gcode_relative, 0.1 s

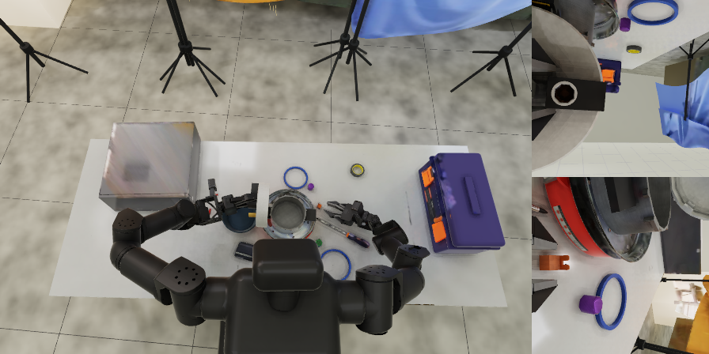R 403 -231 40, 42 83 -38, 89 -45 0, 29. L 381 100 202, 30 -95 -4, 8 -2 100, 34. Camera -19 35 1404, 38 1 -92, 3 -100 0

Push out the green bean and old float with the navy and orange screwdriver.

T1 G91 G1 X-10.8 Y-8.3 Z2.2 A-2.6 B1.3 C0.1 S49.9
T2 G91 G1 X0.0 Y0.0 Z0.0 A0.0 B0.0 C0.0 S0.0
